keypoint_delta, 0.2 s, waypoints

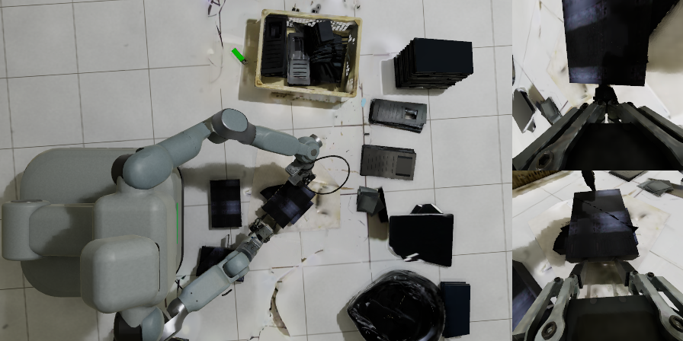R 113 1960 -245, 48 73 49, 72 0 -70, 52. L 259 1959 -90, 11 88 -45, -65 41 64, 0. Camera 2021, 3 100 -2, 100 -3 0

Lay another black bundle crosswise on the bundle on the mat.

R489493491504501496496502501 L509492509499501501498501500
